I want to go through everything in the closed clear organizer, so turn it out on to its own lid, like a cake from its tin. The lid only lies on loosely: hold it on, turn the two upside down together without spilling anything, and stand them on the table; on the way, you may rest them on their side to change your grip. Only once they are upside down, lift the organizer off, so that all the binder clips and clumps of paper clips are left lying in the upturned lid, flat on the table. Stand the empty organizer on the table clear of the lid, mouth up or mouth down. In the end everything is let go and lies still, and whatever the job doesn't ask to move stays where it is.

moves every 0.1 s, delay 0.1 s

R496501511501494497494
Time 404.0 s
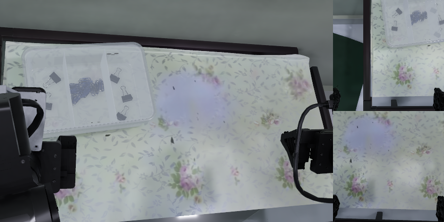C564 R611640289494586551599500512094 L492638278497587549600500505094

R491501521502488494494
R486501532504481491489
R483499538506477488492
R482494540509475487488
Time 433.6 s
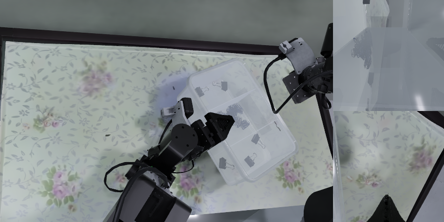C564 R637677334518593531581468549000 L595690311584519551516402510089

L500499503
L500500503
L500501502
L499502501
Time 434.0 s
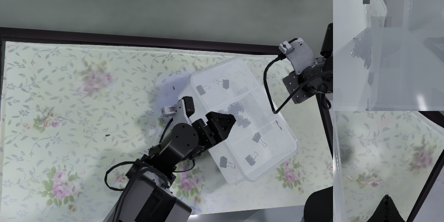C564 R637677334518593531581468550000 L595689312584518551515402509089

L499503501
L499503501
L499503500
L499503500
L499503500
L499503500
R507491495502502500500 L495492498500502499490
R515482490504504500500 L490481496500503498490
R523477487505506501500 L484471494501505497490
R528471486507507501500 L480465491501508496490
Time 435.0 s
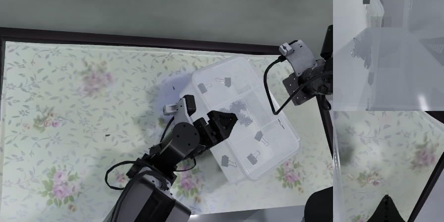C564 R639678333518594530582469549000 L595685312584516551514401507089

R530474485507508503500 L475470488504510498490
R529483483504508505500 L473481485505512502490
R527491481502508509500 L473491480508514507490
R525496478500509512500 L473495478511516510490
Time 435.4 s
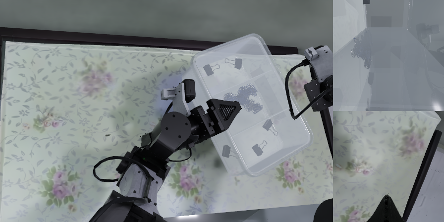C564 R649674328518593532587469539000 L588668312588505548509401493089

R516496480500507512500 L472500477515516511490
R509496482500506512500 L473503477517517511490
R500497489499503509500 L477512478517516512490
R496498493498502507500 L481518479517514513490
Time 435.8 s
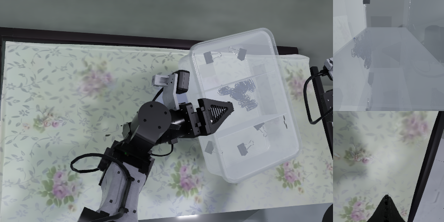C564 R655676322511595529592480533000 L579659309592501539514405470089

R495500496498502506500 L489522481523511515490
R497502499497502505500 L494523484529509517490
R499505501497502504500 L497523487539507520490
R501508503496502504500 L496522489547506523490
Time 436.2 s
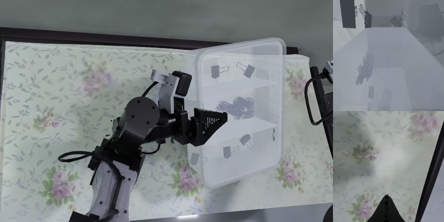C564 R653676320506596527593485532000 L577658306595501532521422441089

R501511502495502504500 L496522491556505526490
R501511503495502504500 L495522492562505528490
R501509502496502504500 L495522492566505529490
R500506501496502504500 L496522493568505529490
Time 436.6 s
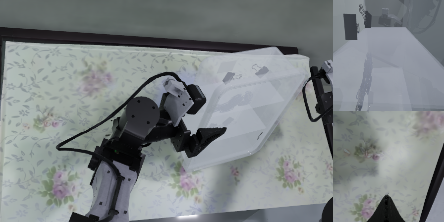C564 R653680320504597522594489532000 L577659304595502530530476408089

R499504501497502504500 L495522493569505529490
R497502502497502504500 L495522493570505530490
R494500502497502505500 L495522493567505529490
R491499503498501506500 L495522493564504528490
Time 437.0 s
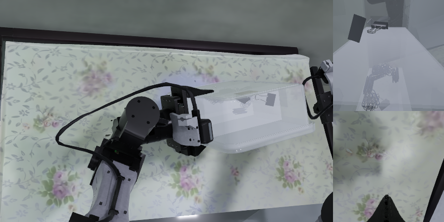C564 R653681320501598520595492531000 L578660303595503530524553418089

R487499504498501506500 L495521493555504525490
R484498503497501507500 L495521493548504522490
R481497504497501507500 L495526493537503518490
R477497504497500508500 L495530493529503516490
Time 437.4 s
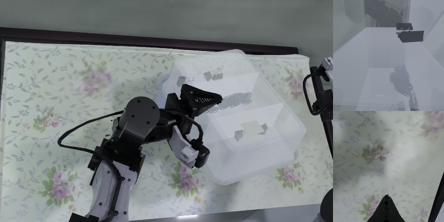C564 R651680321498598519595496530000 L578662303595503530507594467089

R472497501496500510500 L495539494521503513490
R470496500495500511500 L496546494516503512490
R466495498495500512500 L496556495508503510490
R463495497494500512500 L496567496502502509490
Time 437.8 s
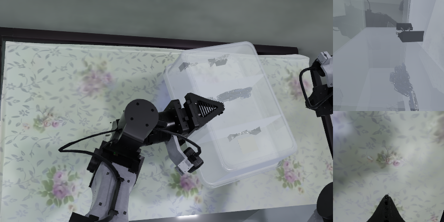C564 R644678322491598518595504531000 L577664303595503530497600498089

R459494493494500511500 L496574496495502507490
R457494492495501510500 L496573495492502506490
R454494489495501510500 L495568494491502506490
R453493486495501509500 L495564493491501506490
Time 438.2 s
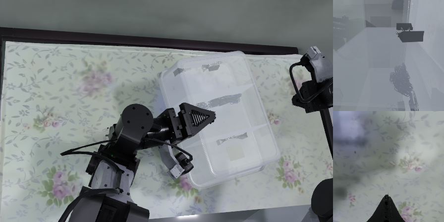C564 R633677322482597514594513531000 L577678303595507530491600503089

R452489482497502508500 L495562492491501504490
R452484481500502506500 L495562492491501503490
R453485482502502504500 L494558492490501503490
R456489487504502503500 L494551490490501502490
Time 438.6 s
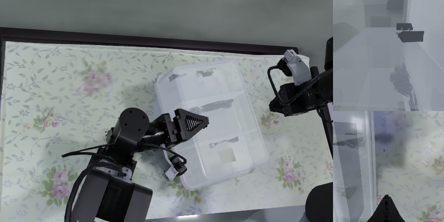C564 R618679316475597506593522530000 L577688304595510530489599504089

R460498491504502502500 L494542490491501502490
R463504493504503502500 L494538490491501502490
R470509497505503501500 L494537490490501502490
R475512500506503501500 L494537489489501502490
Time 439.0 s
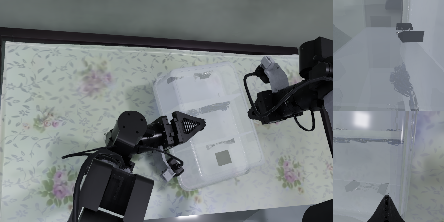C564 R605681311474596505593523530000 L577691304595509530489599505089

R481514502506502501500 L494535489489501502514
R485517504505501501500 L494530490490501501506
R489518505504501501500 L495525491492501501506
R493514507505501501500 L495527491490501501500
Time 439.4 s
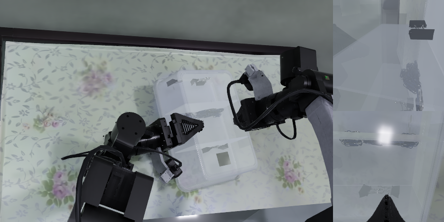C564 R600688309474596506593523529000 L577694304595510530488599504094

R496511508505501501500 L495527490490502501500
R497512505504500500500 L497523490492502501500
R500514502 L498518491494502501500
R504517499 L499514491494502501500
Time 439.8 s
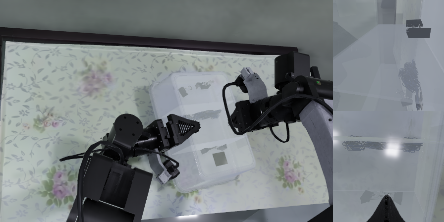C564 R598691310472596509593524529000 L576697303594512531487599501095

R508520497 L499510492495503501500
R512524496 L498506493496503500500
R511523497499500497500 L491504492496502500500
R512523497497500496500 L485503490497502500500
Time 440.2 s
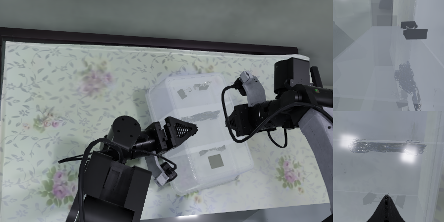C564 R597692309469594513592526530000 L575699302595513530487599499095

R513522498496500495500 L476503489497502500500
R512522497496499495500 L470501490
R512520497496499495500 L467499490
R512519497496499495500 L467498490
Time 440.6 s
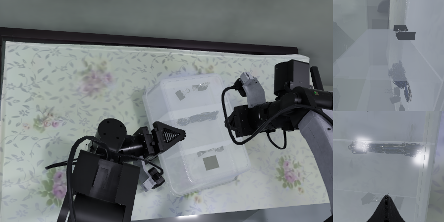C564 R597693309469594514592526530000 L568702298595514527487599496095

R512519497496499495500 L477496493
R507516497496499495500 L479496494
R504513497496499495500 L481495495
R501511497496499495500 L480495495
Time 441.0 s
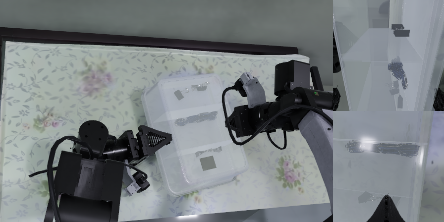C564 R598693309469594514592526530000 L561702296596512527488599498094

R501511497496499495500 L485495497
R497501501497500497500 L489489497496498501500
R493494504497500497500 L491485495494499501500
R493494504497500497500 L492488496493498501500
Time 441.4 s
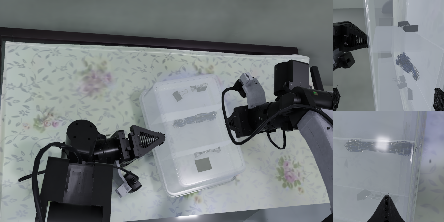C564 R598694309471595513592524530000 L556698295596510527489599503094

R494494503498500498500 L494496499492497501500
R496494501 L497508498490497502500
R496494501 L497512498489497502500
R496494501 L497510499490497502500
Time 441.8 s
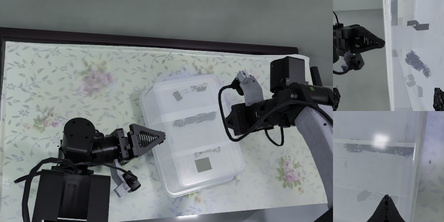C564 R598694310473596512593522530000 L555694295596509527489599505094

R496494501 L497508500491497501500
R497495501 L497507500492497501500
R498496502 L497507501493497501500
R500498501 L498506502494497501500
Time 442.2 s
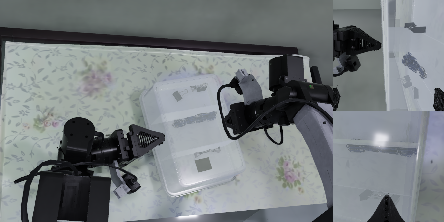C564 R597693310474596511593522529000 L555695294596511526488599501094

L498505503495498501500
L499504502497498501500
L499502502
L500500502
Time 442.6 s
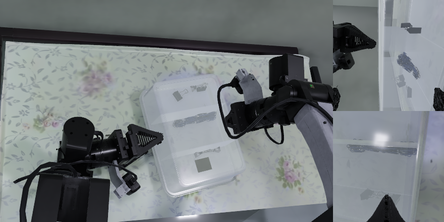C564 R597693310474596511593522529000 L554696294595513527487599496094

hold
hold
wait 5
R500494501500500500514 L497495499496498499500
R500488501500500500510 L493492499491496498500
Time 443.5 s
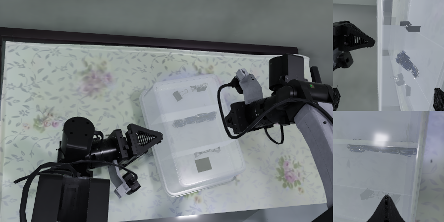C564 R597693310474596511593522529000 L554696295595514528487599496094

R500483500500500500516 L494493498470493491500
R500482498499500500507 L495500498450491484500
R502489493499496503523 L498507497434491478500
R503495490500493507519 L498509497427490475500
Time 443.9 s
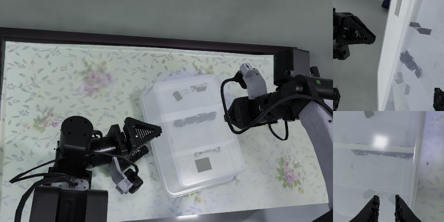C564 R597688312474596513593522530023 L553692295594513530495596473094

R504499487501490510529 L499508497424490473500
R504500487503488513520 L498507498423490473500
R503501484503487514529 L499507498423489472500
R500498485504486515520 L498507498423489472500
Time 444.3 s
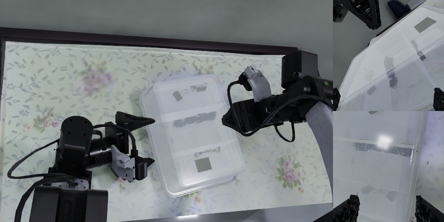C564 R599689310467594511590527535060 L554690294595513530518557420094

R499495487507485516517 L502505499436488482500
R499494488509485516507 L505503500450487492500
R499494487510485516511 L508501496461487502500
R499492489512485516508 L509501492466488508500
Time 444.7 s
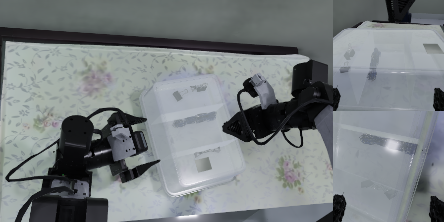C564 R601690308456589510582535546083 L553689295593518533534502406094

R498490491514486516508 L509509487468490512500
R498490491516487517505 L507516485469490514500
R497491492516489516500 L506523485470491515500
R497491494517490515500 L506527485471491515500
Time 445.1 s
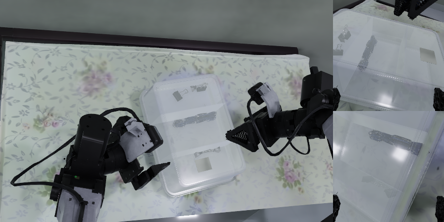C564 R603692306445582511572540557093 L557687292586536535543483411094

R496491496519491514500 L507524488472491514500
R496492497520491513500 L507518490474490514500
R497495496521493513500 L511507493477490513500
R498497497521494512500 L513499496481490512500
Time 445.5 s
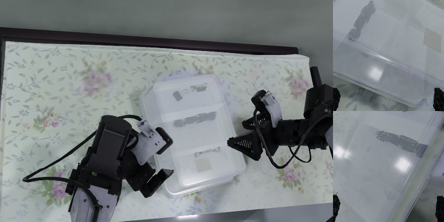C564 R603694304436575515563541566093 L559694288577557529553469421094

R497500496518497509500 L516494499488492508500
R496501497515499506500 L518493501493495504500
R491499498512500505500 L517499503496496502500
R488496499510500504500 L517502507498498501500
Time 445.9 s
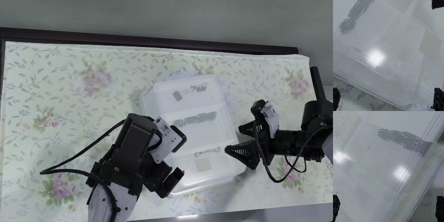C564 R603699302431570520560539570093 L564693287570567526560466428094

R484497496507499504500 L517505509
R482499493504499504500 L518508512501500499500
R479500489502498505500 L519504512503501497500
R480500487500497505500 L520497513505502495500
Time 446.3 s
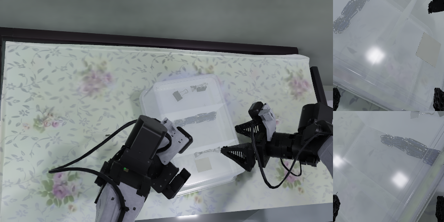C564 R600699302429567523559537572093 L568695287569568525561465428094

R481499485499497506500 L521494512506504494500
R481498484498497507500 L522491511506504493500
R481497482496498508500 L522490510505505493500
R478496479495497509500 L524487509506506492500
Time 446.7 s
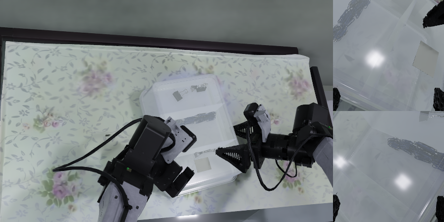C564 R597699301428565522557539573093 L570694288570566526560466428094

R477493479494497510500 L525485509506507492500
R476491478494497511500 L525482509506507492500
R476485476493497511500 L525477508506507492500
R476478475492497511500 L524471508506507492500
R475467475492497512500 L524461508506507492500
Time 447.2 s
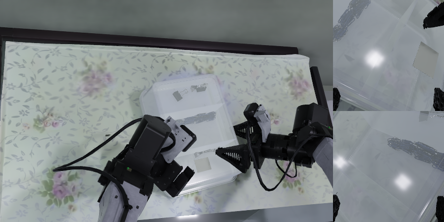C564 R597699301427565522557539572094 L570694288570567526560465428094

R475455476492497512500 L523450508506507492500
R474445480495497511500 L521442506507507491500
R473441483498496511500 L519436503509507491500
R461446479499493511500 L506438499509504490500
